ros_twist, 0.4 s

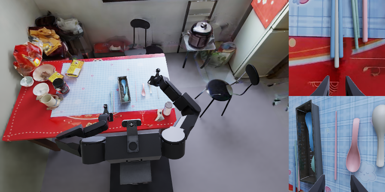R 572 -145 175, 42 52 -74, 0 -82 -57, 29. L 348 221 39, 43 1 -90, 1 -100 0, 18. Camera -181 -47 1259, 50 -3 -87, -8 -100 -1

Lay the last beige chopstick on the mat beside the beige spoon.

right_twist: {linear: {x: 0.000, y: 0.000, z: 0.000}, angular: {x: 0.00, y: 0.00, z: 0.00}}
right_gripper: {position: 0.028}
left_twist: {linear: {x: 0.011, y: 0.009, z: -0.020}, angular: {x: 0.00, y: 0.01, z: 0.00}}
left_gripper: {position: 0.019}
